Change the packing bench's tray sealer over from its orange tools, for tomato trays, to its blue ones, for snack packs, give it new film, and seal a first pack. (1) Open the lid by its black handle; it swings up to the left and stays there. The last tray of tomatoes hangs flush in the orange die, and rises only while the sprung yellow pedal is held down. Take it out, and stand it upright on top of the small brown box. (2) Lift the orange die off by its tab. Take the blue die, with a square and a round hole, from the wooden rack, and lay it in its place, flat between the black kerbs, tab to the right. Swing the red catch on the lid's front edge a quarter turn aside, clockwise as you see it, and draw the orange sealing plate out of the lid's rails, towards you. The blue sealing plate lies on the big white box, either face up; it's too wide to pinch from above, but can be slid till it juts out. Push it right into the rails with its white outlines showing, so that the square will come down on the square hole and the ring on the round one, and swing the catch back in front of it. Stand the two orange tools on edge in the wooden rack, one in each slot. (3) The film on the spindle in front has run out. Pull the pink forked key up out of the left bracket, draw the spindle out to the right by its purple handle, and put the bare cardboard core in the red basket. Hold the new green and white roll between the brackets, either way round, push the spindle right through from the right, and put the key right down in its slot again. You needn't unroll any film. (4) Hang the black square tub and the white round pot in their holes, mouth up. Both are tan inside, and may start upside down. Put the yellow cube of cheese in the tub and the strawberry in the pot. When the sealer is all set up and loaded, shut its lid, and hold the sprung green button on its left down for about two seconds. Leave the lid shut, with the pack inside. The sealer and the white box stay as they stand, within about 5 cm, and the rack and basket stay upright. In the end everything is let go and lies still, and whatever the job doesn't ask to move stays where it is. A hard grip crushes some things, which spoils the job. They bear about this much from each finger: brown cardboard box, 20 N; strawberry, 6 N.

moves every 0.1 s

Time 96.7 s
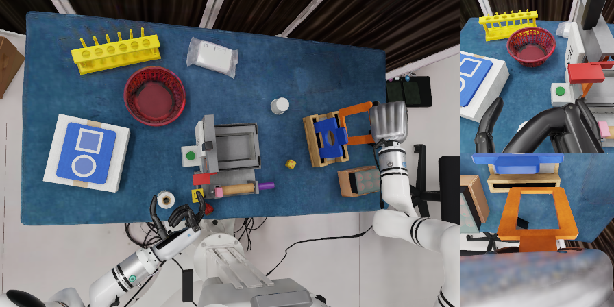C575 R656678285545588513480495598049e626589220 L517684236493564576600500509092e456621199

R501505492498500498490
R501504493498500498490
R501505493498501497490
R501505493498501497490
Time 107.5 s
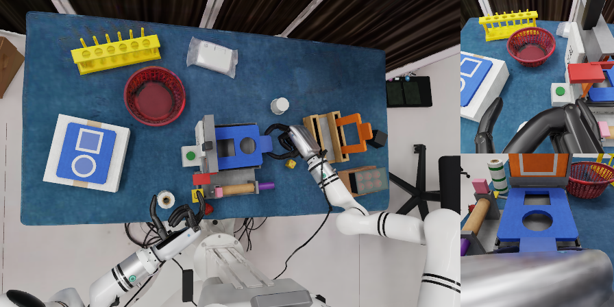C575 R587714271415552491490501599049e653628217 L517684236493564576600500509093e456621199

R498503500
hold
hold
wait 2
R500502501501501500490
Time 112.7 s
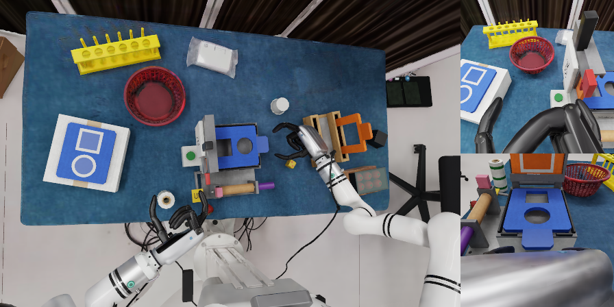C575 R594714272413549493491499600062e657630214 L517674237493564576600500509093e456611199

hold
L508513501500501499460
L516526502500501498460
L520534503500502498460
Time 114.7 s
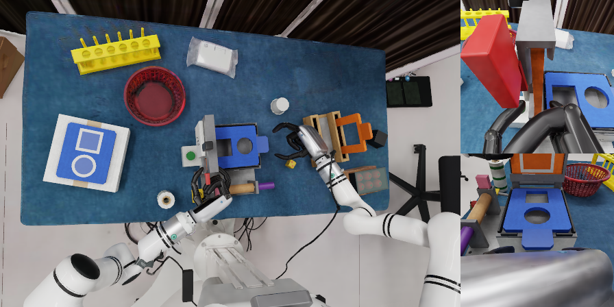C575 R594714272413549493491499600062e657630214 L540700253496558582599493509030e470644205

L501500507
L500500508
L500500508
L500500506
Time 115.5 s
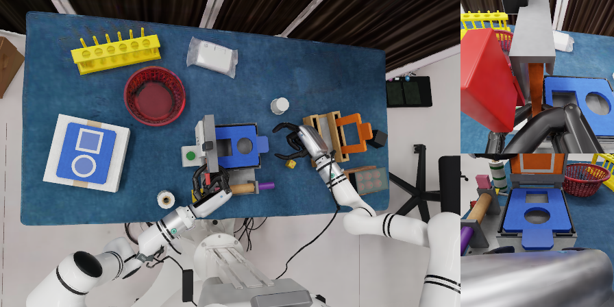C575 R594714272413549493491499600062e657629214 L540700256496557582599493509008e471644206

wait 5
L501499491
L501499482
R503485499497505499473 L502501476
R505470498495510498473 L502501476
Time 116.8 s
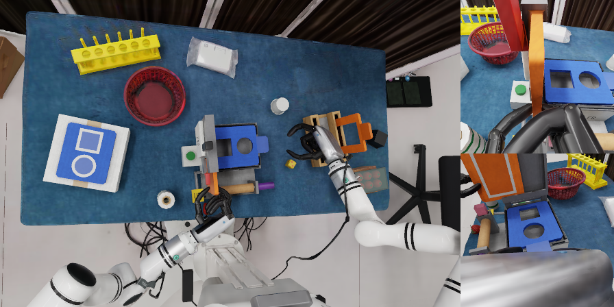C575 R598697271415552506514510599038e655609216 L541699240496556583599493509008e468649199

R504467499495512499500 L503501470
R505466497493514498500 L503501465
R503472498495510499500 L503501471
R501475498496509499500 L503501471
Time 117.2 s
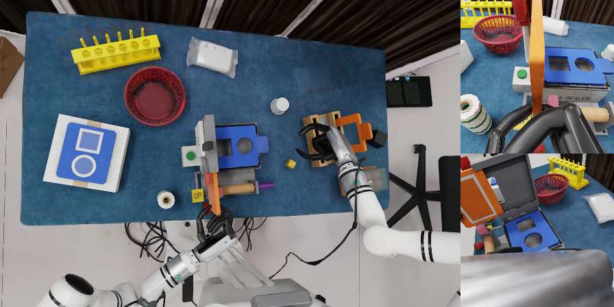C575 R600686270418554516530518594038e650594216 L542699228496556583599493509008e466652193

R504477496493512498500 L503500467
R501478498495510499500 L503501470
R500481498495510499500 L507488491502503503495
R502485495493512498500 L512475507505506506495
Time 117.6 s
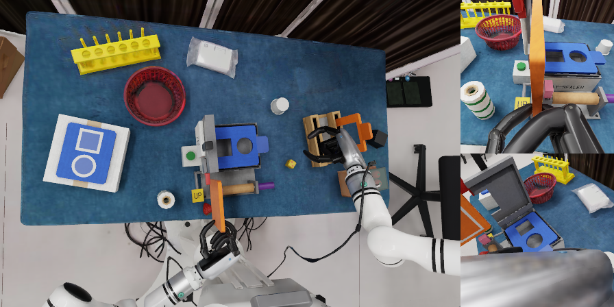C575 R601680268422558523544525586038e644584213 L544698220497555583600494508008e465654190

R500483498495510499500 L512474512505506506496
R500486498495510500500 L516486517504504509496
R501488497494511500500 L523494522503503511496
R500489497494510500500 L524496523503503510496
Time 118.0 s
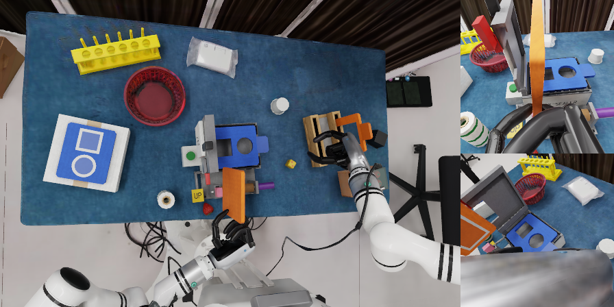C575 R602674266427562529558533575038e637576210 L553690228495549587600507501008e466646200

R500489497494511499500 L524499522502503510496
R501491497493512499500 L525502524502502510496
R499491497494511500500 L525502523501502509496
R500493498494511500500 L526503522501502509496
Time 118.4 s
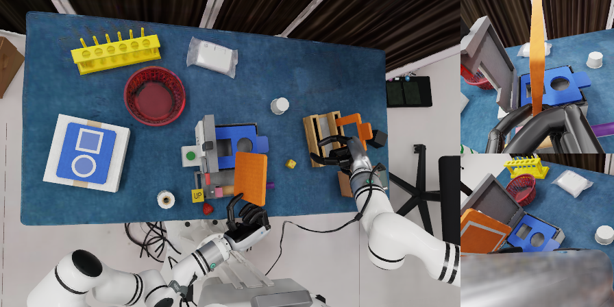C575 R602671264433566534569539561038e633573209 L562690239491544589598521499008e472643208

R500494497493512499500 L527503523501502510496
R499494497494512499500 L526503521500502509496
R498495497494511500500 L526504521500502509496
R499497497493511500500 L526506522500501510496
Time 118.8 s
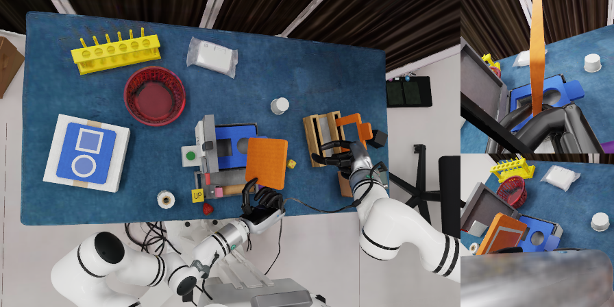C575 R602669262439569537577543547038e629573210 L571691247487542590595533498008e480639215

R499497498493511499500 L525506522500501509496
R498498499494511499500 L522509518498501507496
R497500499495509500500 L517512515496500507496
R497501499496507500500 L514512511496500506496
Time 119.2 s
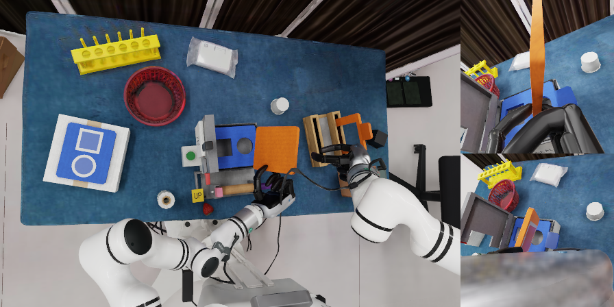C575 R602668262445573540584546531038e624576212 L580695256482543588590544497008e492634222

R498500499497506500500 L512509508497500504496
R498500499497505500500 L509508507497500503496
R499501500498504499500 L507505505498500503496
R497502500496508499500 L503503502
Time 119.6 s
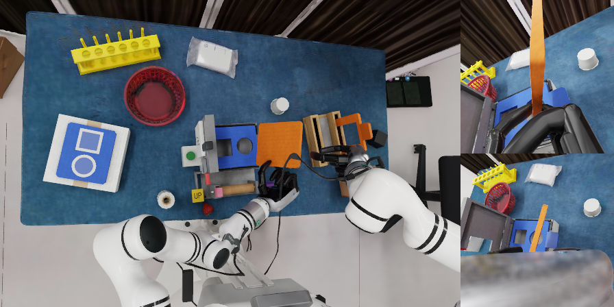C575 R601668262448575541585546524038e622577213 L583698258480545587588547496008e497632224

R495504500493512500500
R495504501494511500500
R496504501495510500500
R496504501494511500500
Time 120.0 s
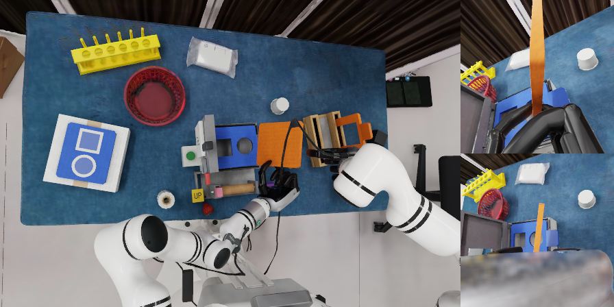C575 R599669262455578543588548505038e615583217 L583698259480545587588547496008e497631224

R495504501494512500500
R496504501496508499500
R498503500498503499500
R500501499
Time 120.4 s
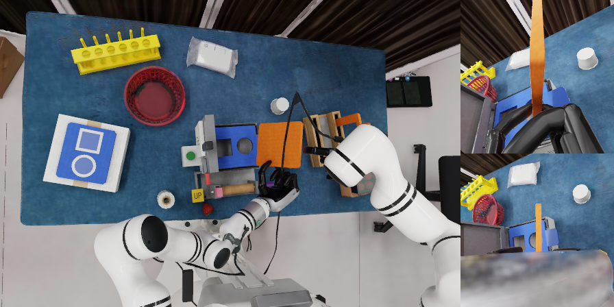C575 R597670263459580543588547495038e610588219 L583698258480545587588548496008e497631224

hold
hold
R497508504499499500500
R494515509
R495514508499499500500
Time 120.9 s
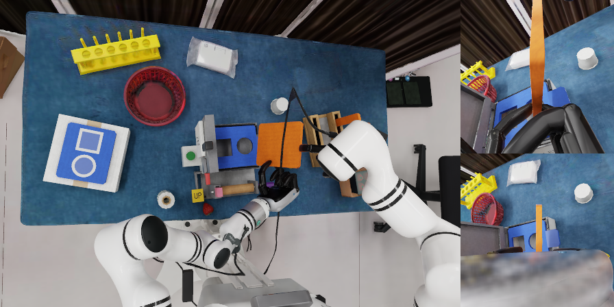C575 R596673265458581541588548496038e607592220 L583698258480545587588548496008e497631224

R496511505
R497510505
R496511505
R498507504
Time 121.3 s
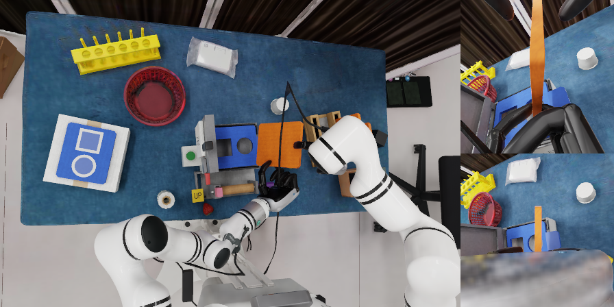C575 R594677266458581541588548496038e604596220 L583698258480545587588548496008e497631224

R498506503
R497506503
R497507503
R497506503
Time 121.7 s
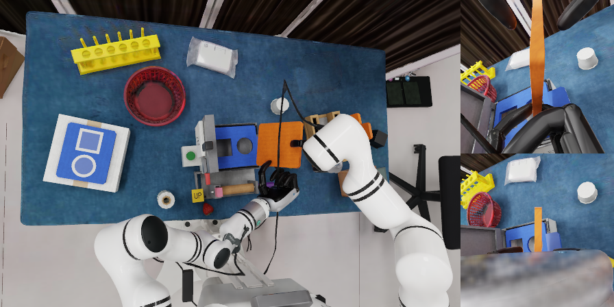C575 R593679268458581541588548496038e602599221 L583698258480545587588548496008e497631224

R498506503
R499504501500500500462
R500501500500500500462
R500500500500500500490
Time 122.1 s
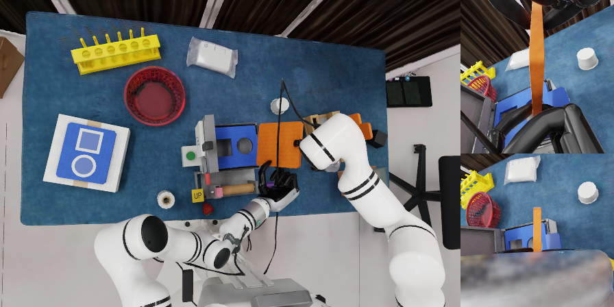C575 R593680268458581541588547496008e601601221 L583698258480545587588548496008e497631224

hold
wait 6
L500500500500500500529
L500500500500500500529
L500500500500500500519
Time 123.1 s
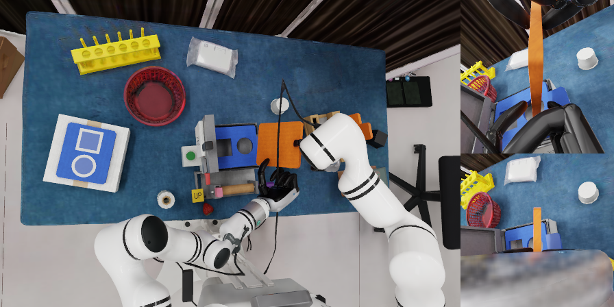C575 R593680268458581541588548496008e601601221 L583698258480545587588548496025e497631224

L500500500500500500505
hold
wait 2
L502496493
L503493488
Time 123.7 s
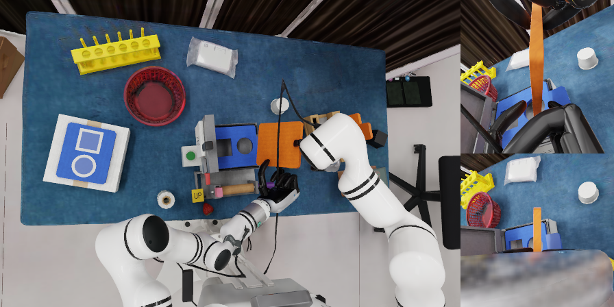C575 R593680268458581541588548496008e601601221 L583698258479545587588548496027e498631224

L504493486
L502495489
L502496490
L502496492
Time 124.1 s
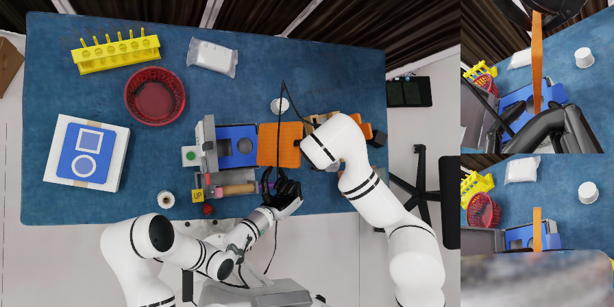C575 R593680268458581541588548496008e601601221 L584695253480545587588548496027e500630225

L502497493
L502497494
L502497494
L502497494
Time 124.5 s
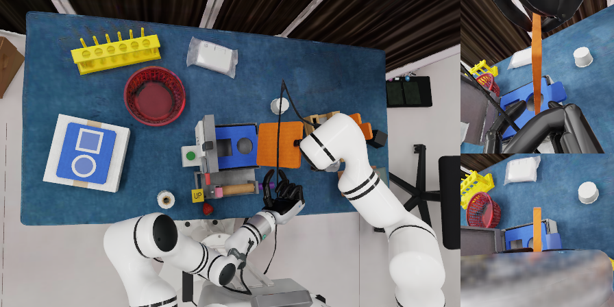C575 R593680268458581541588548496008e601601221 L585694251480545587588548496027e501630225

L501498496
L501499498
hold
hold
R514504503500498496496 L486500495501499499508
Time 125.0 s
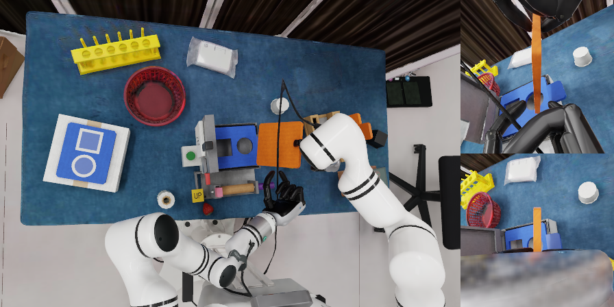C575 R593680268458581541588548496008e601601221 L585694250480545587588548496027e502630225

R528507506499495491496 L471501491503498498508
R536508507499495489496 L463503490503497498506
R523506504500497493496 L475501495502497498500
R523506504500497493496 L475501495502497498500
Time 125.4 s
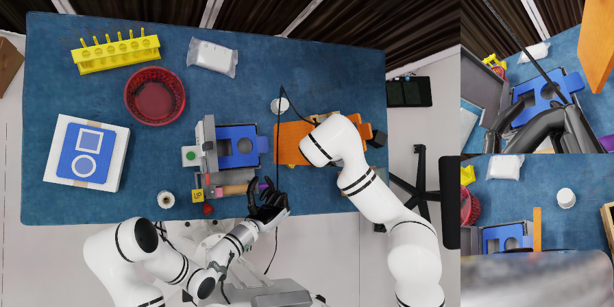C575 R605683270466586538593536502008e604603222 L573694246478542588589545500032e492635222

R529507506500496491496 L469501492502497498500
R536509507499495489496 L462503490502496498500
R523507503499496493496 L475500495502497498500
R523506504500497493496 L475501496501497498500
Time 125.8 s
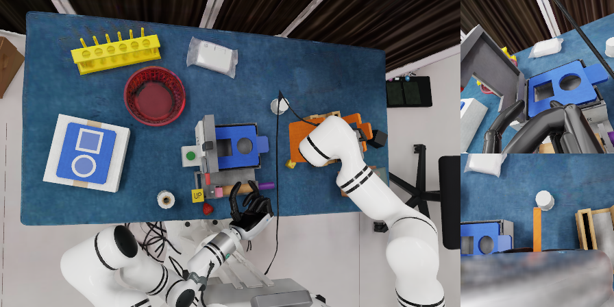C575 R615685273474590535597525507008e606605223 L563695243476540588590543504032e485638218

R529507505500496491496 L469500495501496498500
R535508506499495489496 L461502494501495498500
R523507503499496493496 L474501496501497498500
R523507504500496493496 L474501498500496499500
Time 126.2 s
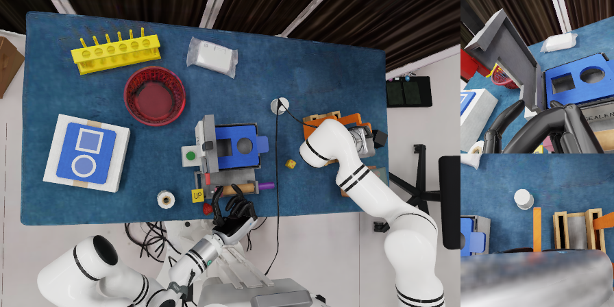C575 R627688275484593534598512514008e608608224 L550695241473540587591540509032e476638213

R529507506500495491496 L468501498499494497500
R535508506499495489496 L461502499498493497500
R523507503499497492496 L473501500499496499500
R509504500500499497496 L473500502499495498500
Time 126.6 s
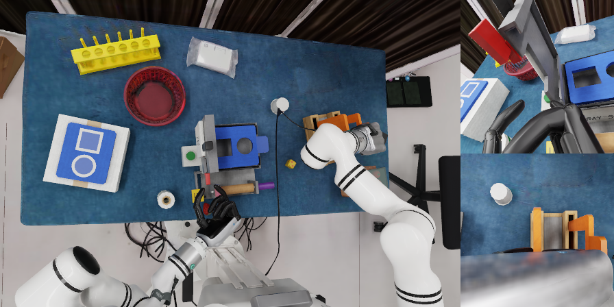C575 R637691277493594532598501519008e610611225 L539696240469543585591538514032e470637210

L468500502497493496500
L461501503496491497500
L473500502497494498500
L473500504496494498500
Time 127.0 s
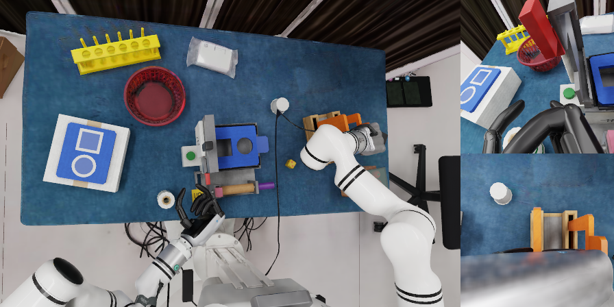C575 R637691277493594533598501519008e611611225 L526697241463551578592534522032e465633206

L468500506494492496500
L462500507494490496500
L475499504496494498500
L475500506496494498500
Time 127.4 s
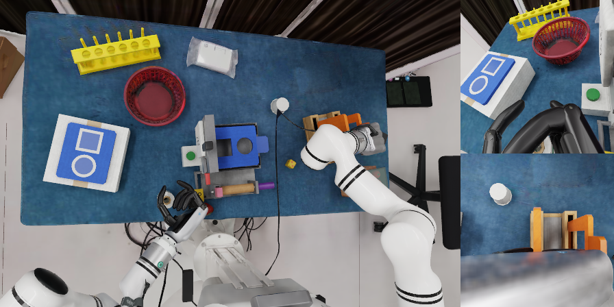C575 R637691277493594533598501519008e611611225 L515697243458559569591531529032e461626204

L470501508494492496500
L464501510493491497500
L463501512493491497500
L463501514494491497500
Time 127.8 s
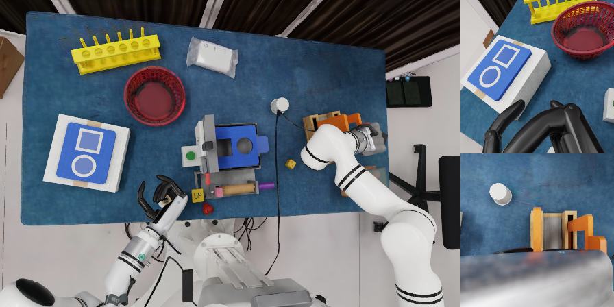C575 R637691277493594533598501519008e611611225 L503698246455568557589528536032e459619203

L464501515494491498500
L477501509496495499500
L478501512497495500500
L474504515495493498500
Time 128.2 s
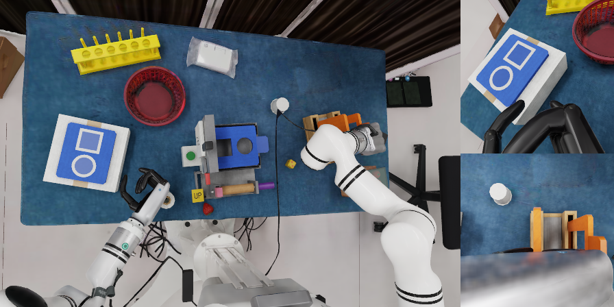C575 R637691277493594533598501519008e611611225 L491700251452575546585528544032e459612203

L467503520496492498500
L478501514498495499500
L480502516498495500500
L477505521497494499500
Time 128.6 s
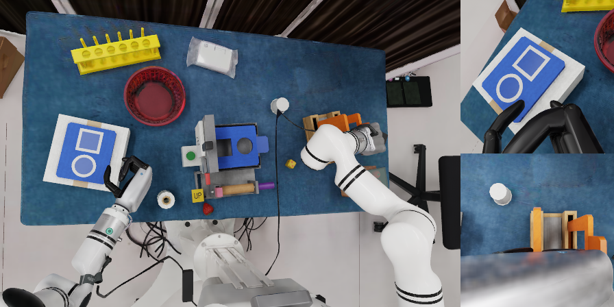C575 R637691277493594533598501519008e611611225 L483701256451578538583528549032e460608204

L471505526498493499500
L482503517499496500500
L484504519499497500500
L482507524498495499500
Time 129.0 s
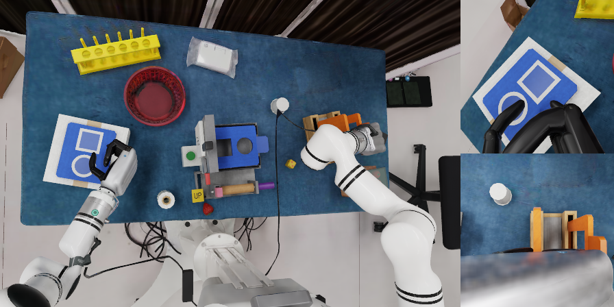C575 R637691277493594533598501519008e611611225 L472704266449580531578528556032e461608205

L479506528499495500500
L487505519499497500500
L488505515499497501500
L490505514499497500500
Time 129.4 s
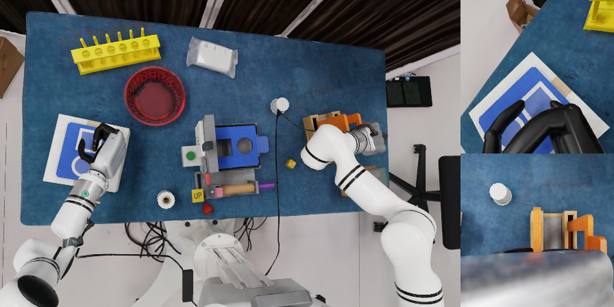C575 R637691277493594533598501519008e611611225 L466706274448581527575529559032e463609207

L490504514
L492504512500498500500
L494504509
L496503507499499500500
